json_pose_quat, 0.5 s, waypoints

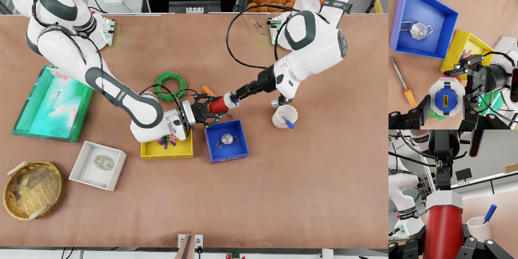R 478 128 217, -34 94 -1, 91 33 -23, 53. L 473 177 274, 6 -64 -76, 42 -67 60, 50. Camera 860 33 1039, -32 -1 -95, 0 100 -1
{"right": {"position": [0.478, 0.128, 0.217], "rotation": [0.619, -0.473, -0.531, -0.332], "gripper": 0.053}, "left": {"position": [0.473, 0.177, 0.274], "rotation": [0.342, 0.914, 0.215, -0.047], "gripper": 0.050}}

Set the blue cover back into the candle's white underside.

{"right": {"position": [0.477, 0.127, 0.218], "rotation": [0.620, -0.470, -0.532, -0.334], "gripper": 0.013}, "left": {"position": [0.468, 0.218, 0.322], "rotation": [0.339, 0.914, 0.217, -0.043], "gripper": 0.056}}
